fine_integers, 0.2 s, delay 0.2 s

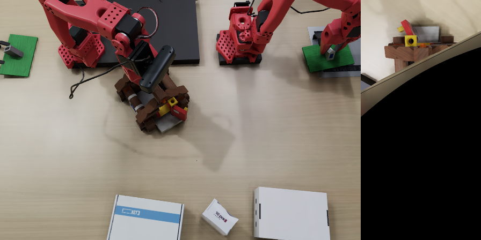R 107 -16 91, 7 8 -99, 52 -85 -4, 19. L 5 405 26, 0 1 -100, 16 -99 0, 31. Camera 408 37 641, -36 1 -93, 4 100 -1
10650,-1612,9109,-29652,-8254,-1323,1883,500,40517,2581,-31263,-2572,-64,3075

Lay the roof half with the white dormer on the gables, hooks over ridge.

10953,-1723,8375,-29694,-8266,-1252,524,499,40524,2582,-31279,-2574,-62,3090
